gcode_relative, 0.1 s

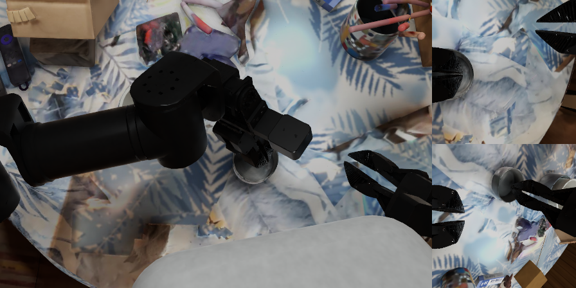R 315 -188 128, 54 51 -66, 84 -33 43, 11. L 316 -39 83, -22 -36 -91, -85 52 0, 0. Camera 156 38 894, 22 2 -98, 8 -100 0

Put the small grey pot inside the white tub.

T1 G91 G1 X0.0 Y0.0 Z0.0 A0.0 B0.0 C0.0 S9.8
T2 G91 G1 X-0.3 Y0.4 Z-5.9
